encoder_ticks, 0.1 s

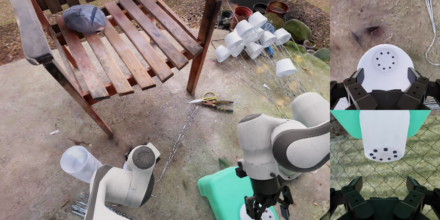R joints 80 -32 6 -161 70 111 11, -162 -125 316, -84 15 -52, -17 -98 0, 80. L joints 15 -29 -84 -161 -30 149 -12, 225 203 113, 19 16 -97, -93 -28 -23, 79. Camera 18 156 969, 42 -22 -88, -45 -89 0
2958,1689,2118,219,2849,3311,2169,80,2218,1720,1096,220,1704,3742,1913,79

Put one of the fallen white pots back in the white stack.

2958,1689,2118,219,2849,3311,2169,80,2267,1843,1159,235,1697,3766,2011,79
